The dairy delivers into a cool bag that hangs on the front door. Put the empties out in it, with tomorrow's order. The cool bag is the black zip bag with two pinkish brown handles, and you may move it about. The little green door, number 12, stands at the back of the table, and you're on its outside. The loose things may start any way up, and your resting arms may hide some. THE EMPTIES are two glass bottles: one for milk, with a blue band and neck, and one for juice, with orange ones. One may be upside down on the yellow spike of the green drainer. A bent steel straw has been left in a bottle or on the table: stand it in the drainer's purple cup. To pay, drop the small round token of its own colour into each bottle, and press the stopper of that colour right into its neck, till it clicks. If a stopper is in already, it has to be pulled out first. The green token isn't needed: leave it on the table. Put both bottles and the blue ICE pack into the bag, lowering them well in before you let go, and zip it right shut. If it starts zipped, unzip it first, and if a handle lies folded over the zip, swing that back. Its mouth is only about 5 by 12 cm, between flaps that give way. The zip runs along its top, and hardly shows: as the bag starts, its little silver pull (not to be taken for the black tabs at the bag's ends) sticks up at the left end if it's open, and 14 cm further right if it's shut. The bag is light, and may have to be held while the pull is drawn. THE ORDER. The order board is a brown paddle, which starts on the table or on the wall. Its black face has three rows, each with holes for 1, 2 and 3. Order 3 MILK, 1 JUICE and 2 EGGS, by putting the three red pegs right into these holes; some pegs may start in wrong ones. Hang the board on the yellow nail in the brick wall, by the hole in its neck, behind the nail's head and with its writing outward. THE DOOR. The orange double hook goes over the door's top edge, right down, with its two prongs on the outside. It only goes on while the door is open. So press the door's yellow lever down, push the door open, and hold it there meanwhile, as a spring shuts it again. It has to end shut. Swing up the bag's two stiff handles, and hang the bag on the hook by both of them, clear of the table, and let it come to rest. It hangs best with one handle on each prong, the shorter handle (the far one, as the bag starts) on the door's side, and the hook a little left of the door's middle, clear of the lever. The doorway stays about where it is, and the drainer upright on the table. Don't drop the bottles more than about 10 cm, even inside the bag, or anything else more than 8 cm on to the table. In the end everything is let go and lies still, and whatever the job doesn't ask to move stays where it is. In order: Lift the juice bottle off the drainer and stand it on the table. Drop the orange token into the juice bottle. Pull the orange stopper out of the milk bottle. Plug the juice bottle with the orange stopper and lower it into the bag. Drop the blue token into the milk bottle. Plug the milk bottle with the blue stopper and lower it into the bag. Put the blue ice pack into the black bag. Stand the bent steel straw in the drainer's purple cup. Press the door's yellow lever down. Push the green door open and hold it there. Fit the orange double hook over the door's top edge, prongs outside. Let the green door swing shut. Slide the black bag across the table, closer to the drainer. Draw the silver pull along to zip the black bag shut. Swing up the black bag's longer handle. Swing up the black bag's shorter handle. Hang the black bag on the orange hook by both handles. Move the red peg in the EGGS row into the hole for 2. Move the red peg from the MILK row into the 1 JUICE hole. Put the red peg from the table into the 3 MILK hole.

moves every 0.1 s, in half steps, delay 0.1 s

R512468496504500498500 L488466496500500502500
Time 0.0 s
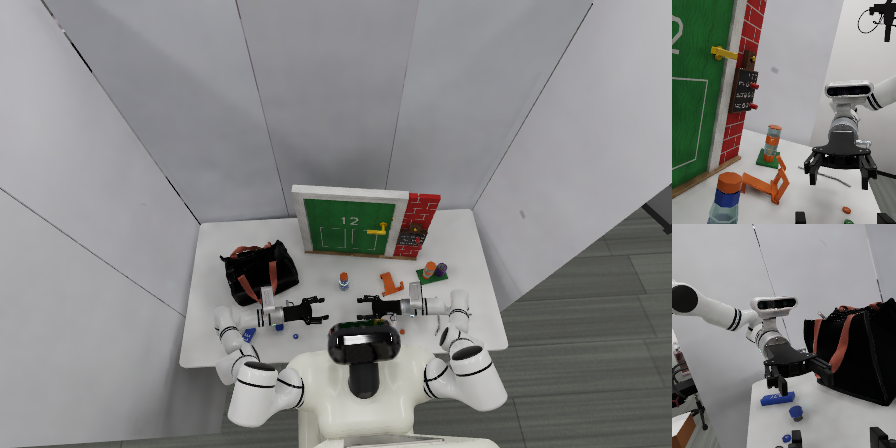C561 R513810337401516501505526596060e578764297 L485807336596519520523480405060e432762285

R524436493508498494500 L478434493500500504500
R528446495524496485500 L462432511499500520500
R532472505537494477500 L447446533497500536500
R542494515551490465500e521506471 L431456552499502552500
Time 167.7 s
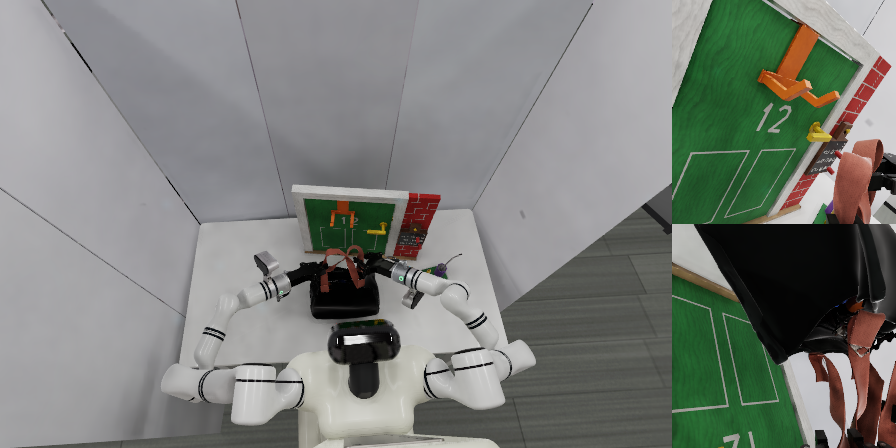C561 R511770370424538553437475427021e605756287 L486772365582531548557455432011e405744275

R497452538504520498490 L494446560502518500491
R497460534504518498490 L495452554502518500491
R497464530502516498490 L497454546502516500491
R500482516502508498490 L499470526502508500491
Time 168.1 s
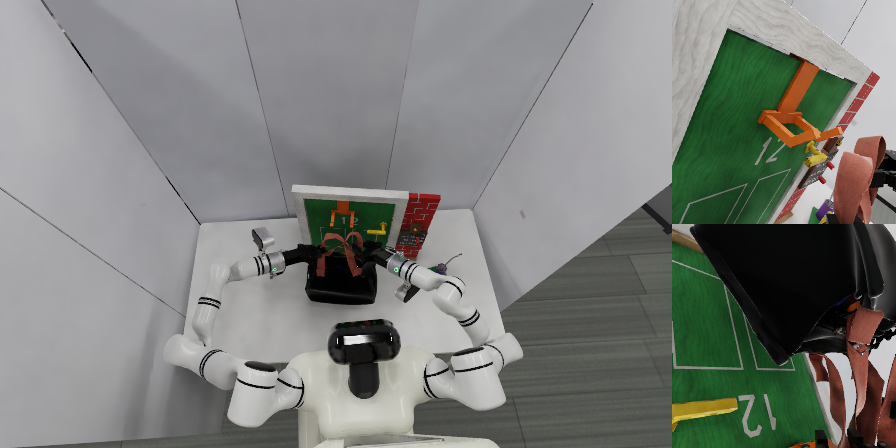C561 R511762377432538562428475436021e600758291 L485764375587531537548455425011e405739289

R500494506 L502484512
L500496504
L500496504
L498496504
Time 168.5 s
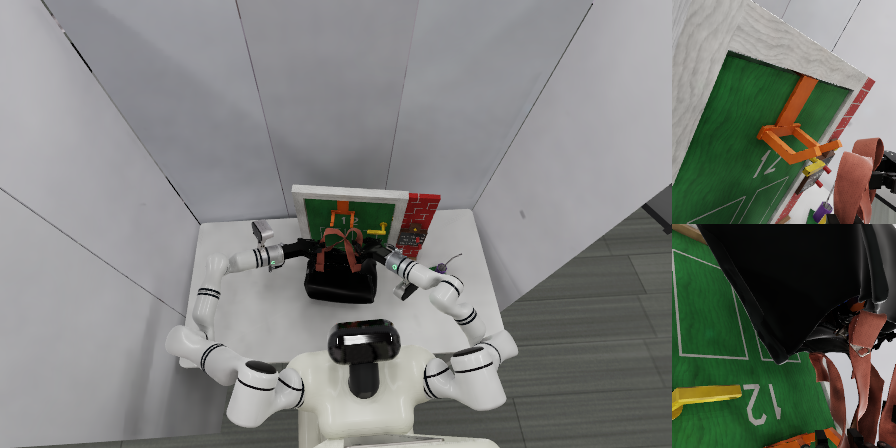C561 R511761378432537564427477436021e598758293 L485762376588531537548455424011e406737294

L498496504
L498498502
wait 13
R502496518 L501496520
R503492536 L501492538
R507494546 L505494544
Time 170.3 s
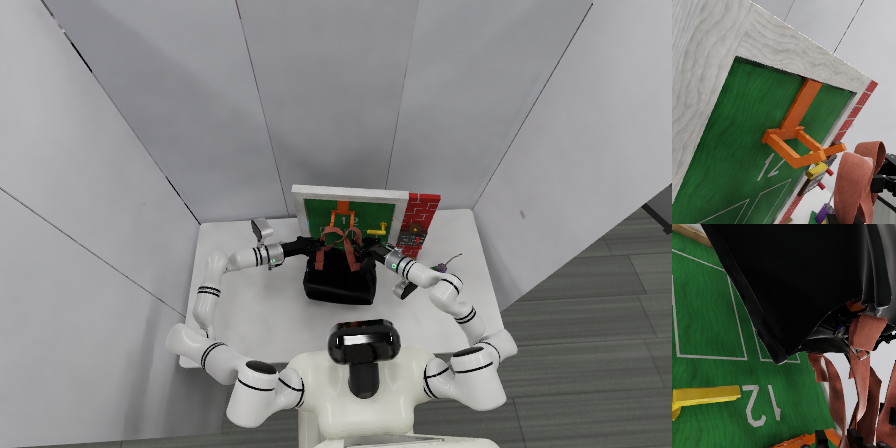C561 R510760381432537563427476436020e598758295 L485762380588531537548455424011e408736297

R509504546 L507502540
R509516540 L507512534
R509518532 L507516526
R507514522 L506512516
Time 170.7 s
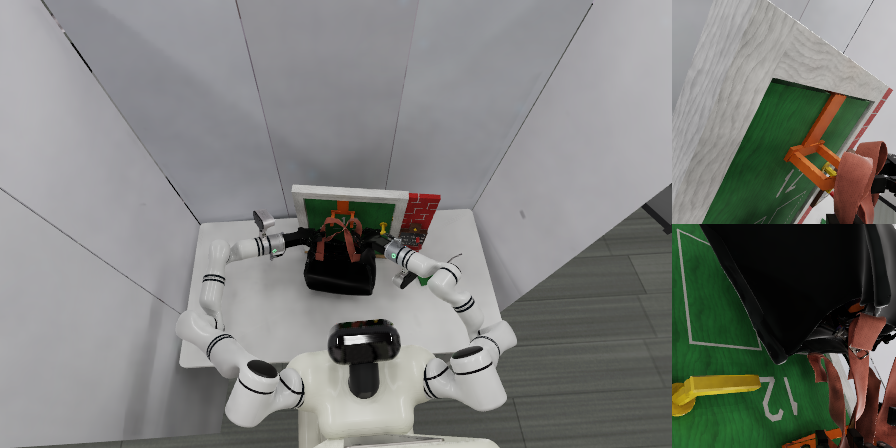C561 R511762388432537563428476435020e598756299 L485764387587531537548456424011e412735303

R508514518 L506512512
R506514516 L506512510
R506514514 L504512510
R506512514 L504510508
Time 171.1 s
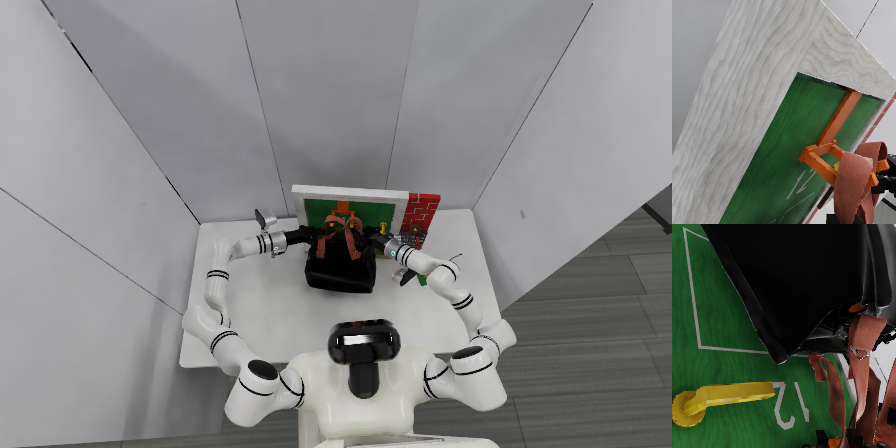C561 R511765390432537563427476435020e598756300 L486766390588531537548456424011e415735306

R504506510 L502506504
R504508506 L502508500
R504510506 L502510500
R504514506 L502514500
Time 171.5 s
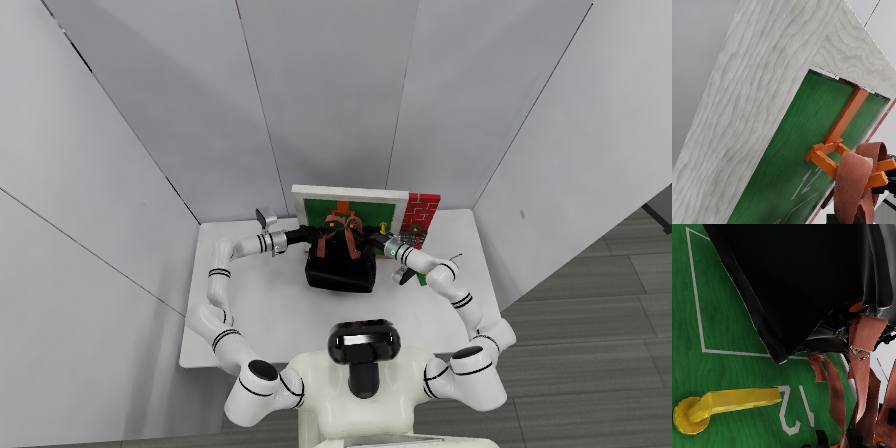C561 R511766391432537563427477435020e597756300 L486767391587531537548456424011e417735308

R506512506 L504510500
R506508504 L504506498
R506506504 L504502496
R506506504 L504502496
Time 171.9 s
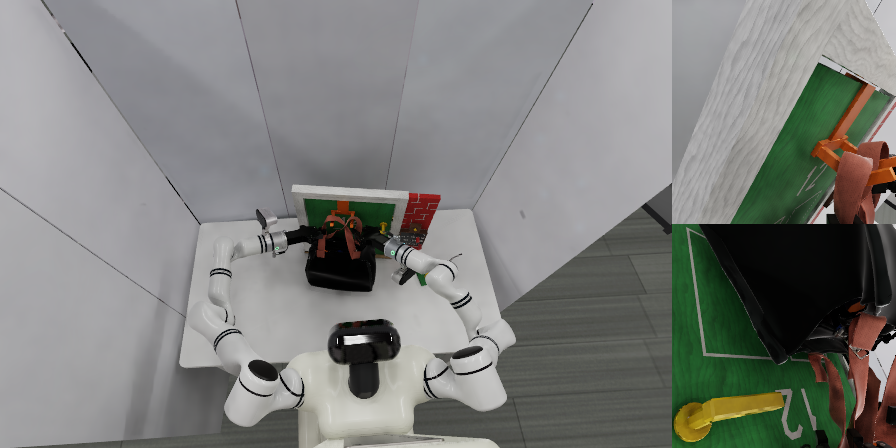C561 R511767392432537563427477435020e597756299 L486769391587531538548456424011e417735308

R506506504 L504502496
R506506504 L504502496
R504506502 L504502496
R504506502 L502502496
R504504502 L502502496
R504504502
R504504502
R504504502
R504504502
R504504502
R504504502
R504504502 L502506498
R504506502 L502512500
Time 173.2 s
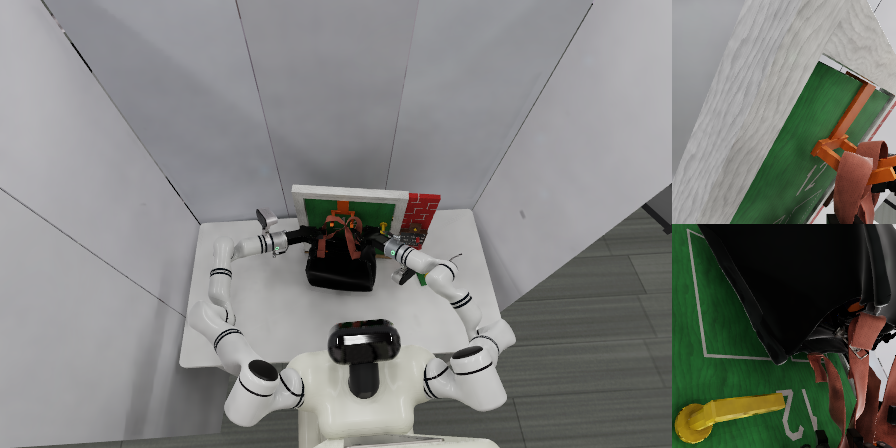C561 R511767392432537563427477435020e597756299 L486769391587531538548456424010e418736309

R504506502498502500520 L502510500500500500527
R504504502498502500520 L500506500500500500527
R500502500500500500517 L498504500500500500521
R492492496 L496502504500498500505
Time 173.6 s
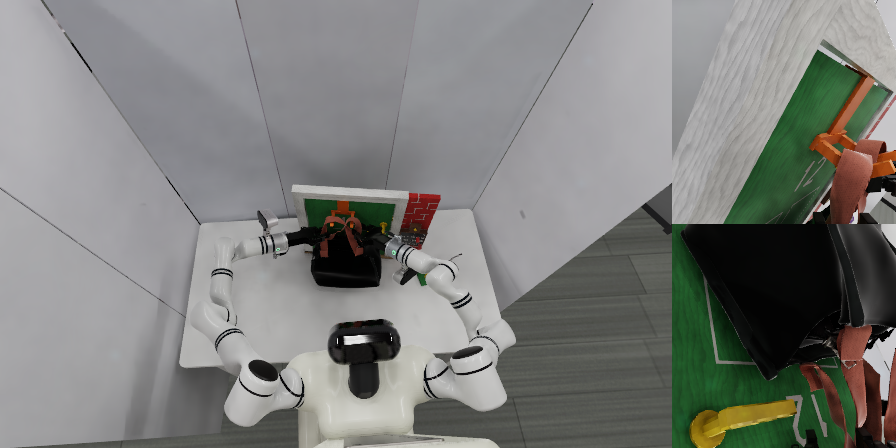C561 R513769393433538564426477437039e597756299 L486770390588530536547455424035e418736309

R492494496 L498500506
R494496496 L498500506
R494496498 L498500504
R510490484 L476492493
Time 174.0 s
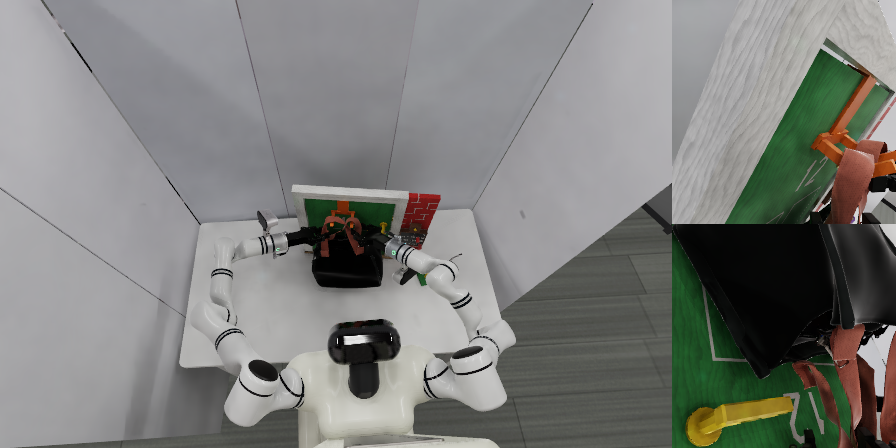C561 R512768392433537564426477436039e598756298 L486770391588530537547455424036e417736308

R525484473 L452486483
R539484469 L441482476
R541484467 L443482472
R539484463 L443482464
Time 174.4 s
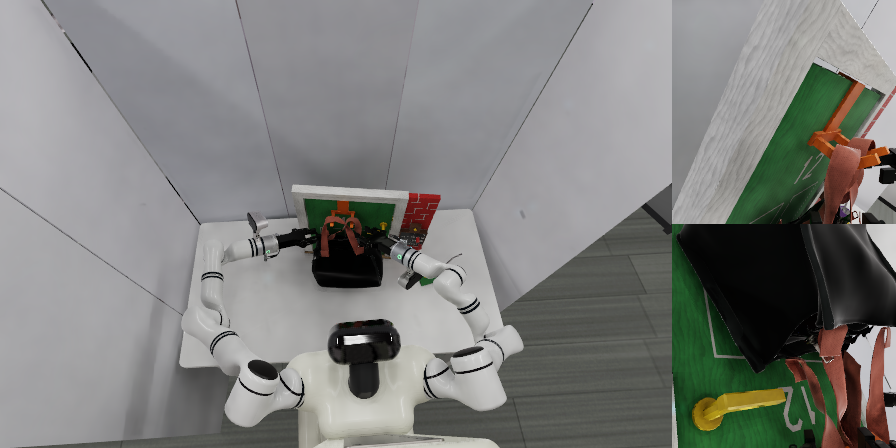C561 R517764386432537564427476436039e603755294 L477767386588530537547455424036e413735304

R537486463 L445482461
R531488469 L453486465
R529490471 L463490475
R527490473 L472494481
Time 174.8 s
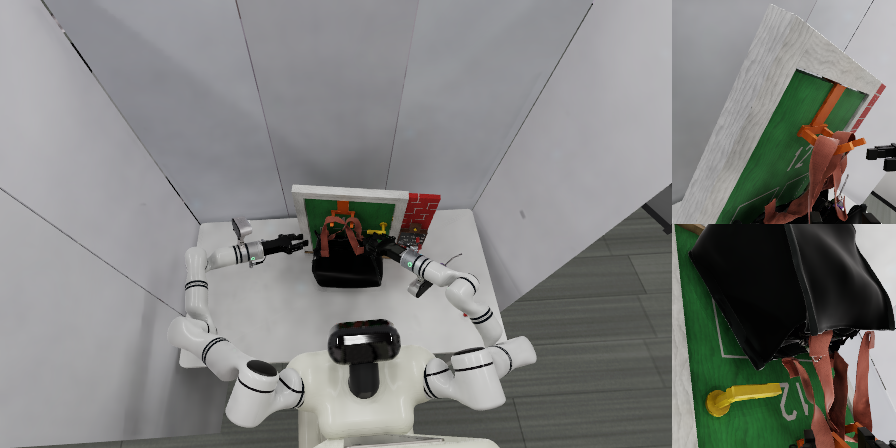C561 R523761379432537564427476436039e608754288 L468764379588530537547455424036e407733298

R523492475 L480494485
R519494480 L484494488
R514496486 L488496490
R514498488 L492498496
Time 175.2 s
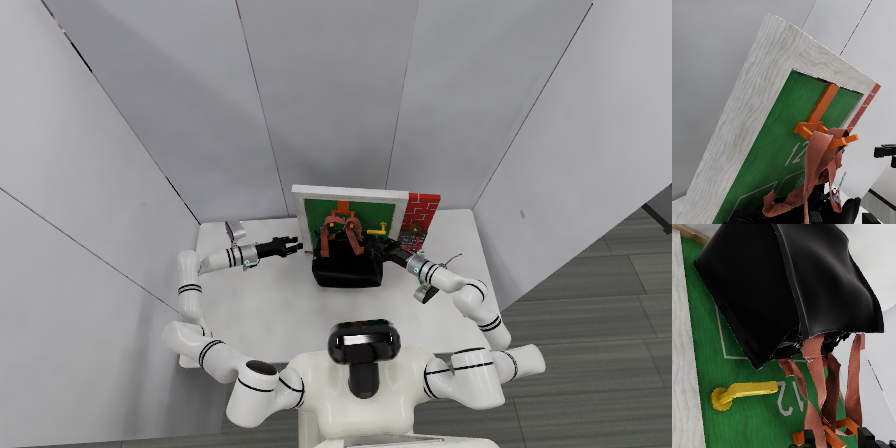C561 R526760374432537564427476436039e611752283 L465763377588530537548455424036e405733296

R512498490
R510498490
R510496490
R510496490
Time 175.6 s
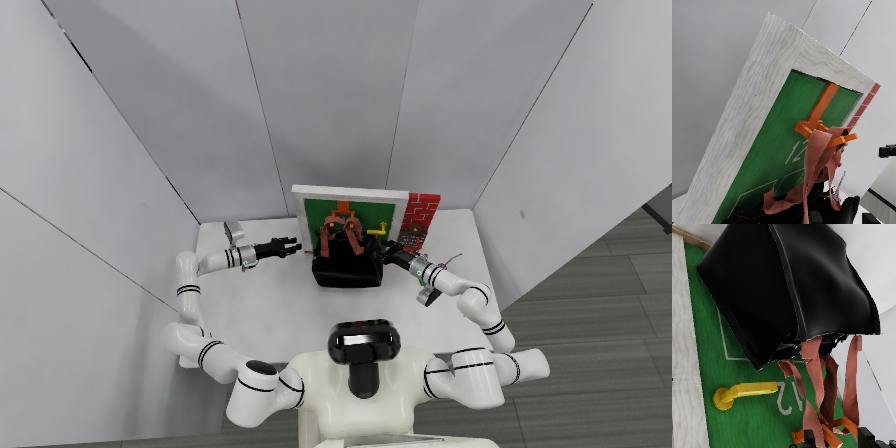C561 R527759372432537564427476436039e612751281 L464763377588530537548455424036e405733296

R510496492
R508498496
R506500500
hold
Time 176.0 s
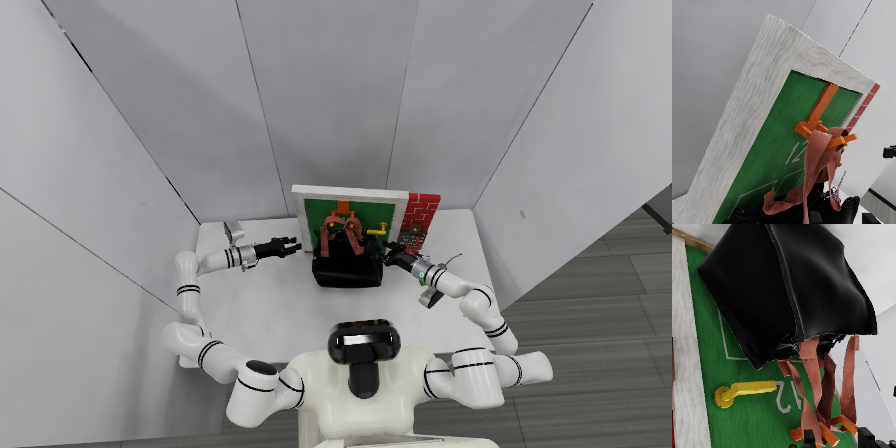C561 R528758371432537564427476436039e613751280 L464763377588530537548455424036e405733296

hold
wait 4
R508502514510496484479
R515500528521490471479
R525500547535484451486
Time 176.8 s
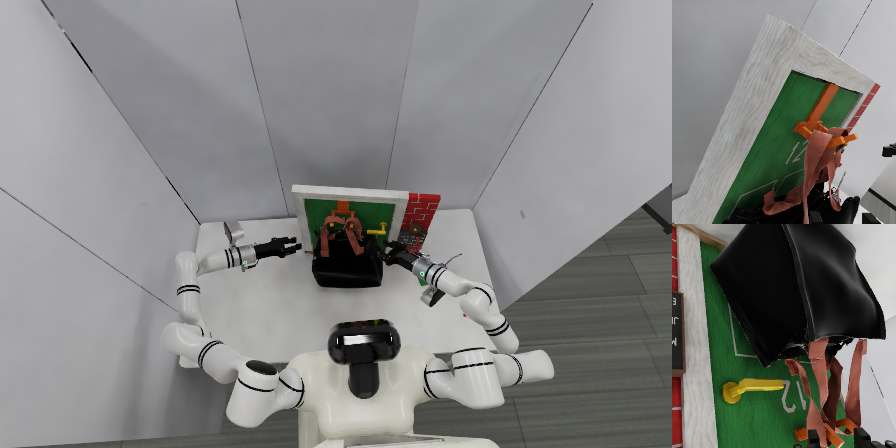C561 R531759374435539564427489432021e615748283 L464763377588530537548455424036e405733296

R531502557544480437500
R537510557546476429500
R539516553546474425500
R543526545544472423500
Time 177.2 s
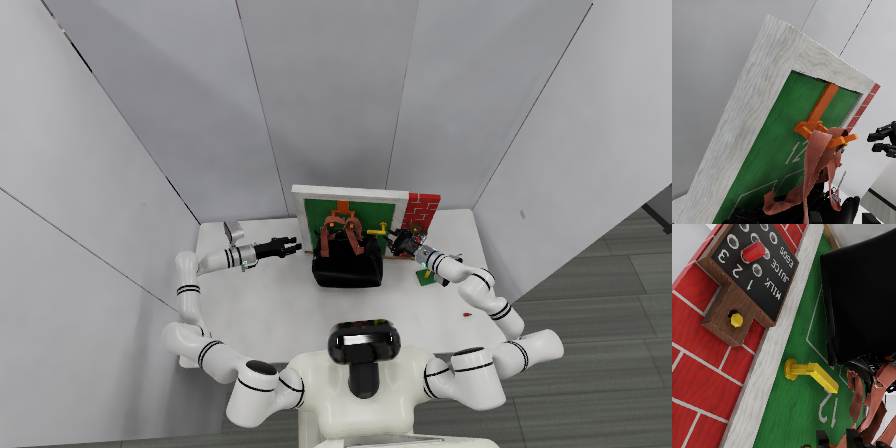C561 R538761385445548569449546427019e619739292 L464763377588530537548455424036e405733296

R543534535542468423500
R547546525538468423500
R548554517536466421500e508480508
R548564505532464421500
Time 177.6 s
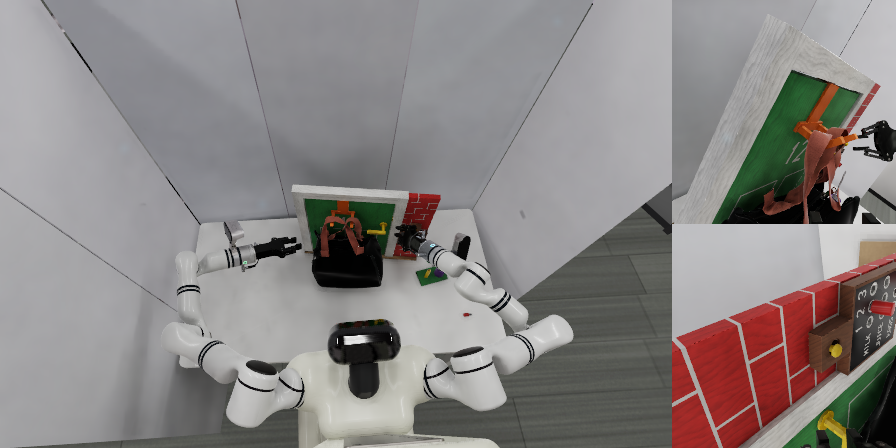C561 R548771391459556572505580441019e622732296 L464763377588530537548455424036e405733296

R550572497528464421500
R552582487526462423500
R553588479522462425500
R549590471516466430500
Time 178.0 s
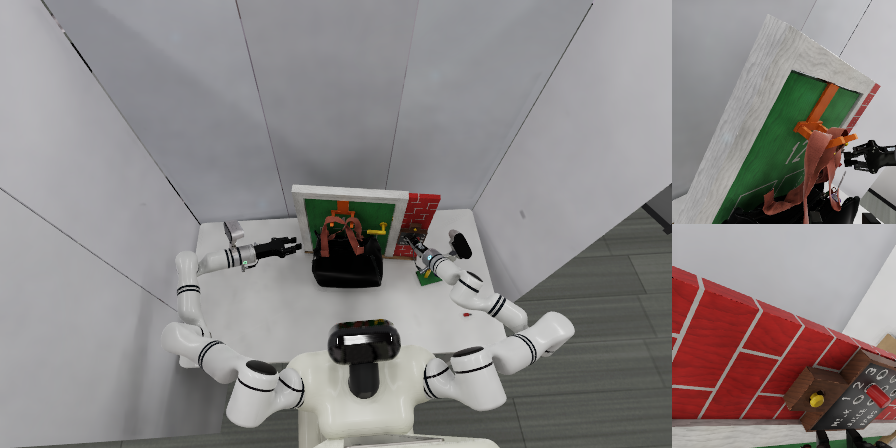C561 R559788389473562574564569466019e623731294 L464763377588530537548455424036e405733296

R541584471514468438500
R533576471509474450500
R527568473505478458500
R517550478505482470500e487540468
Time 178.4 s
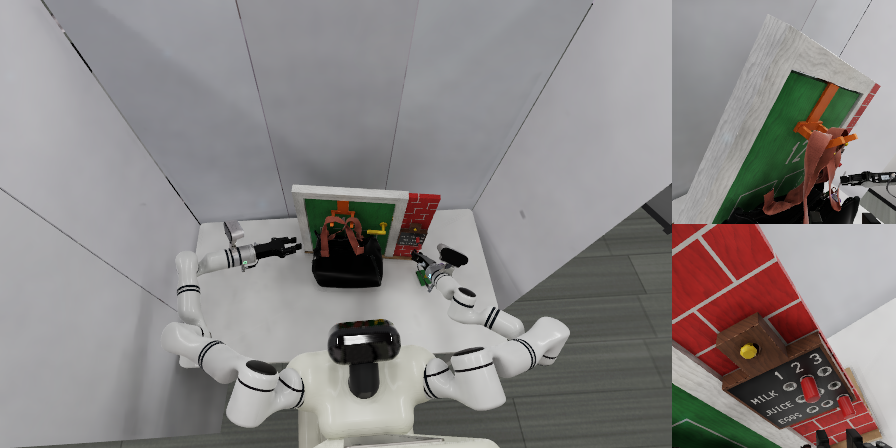C561 R567803383483565574591540486019e622736290 L464763377588530537548455424036e405733296

R514538482503486478500e481554451
R504522488500496492500
R494508494
R494498500
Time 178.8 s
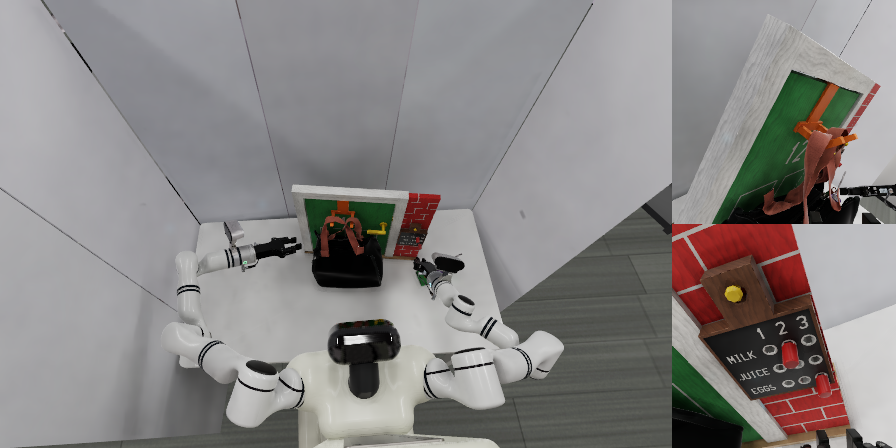C561 R570808381486566574595530492019e620741285 L464763377588530537548455424036e405733296

R494498502
R494498502
R494498502
R496500500
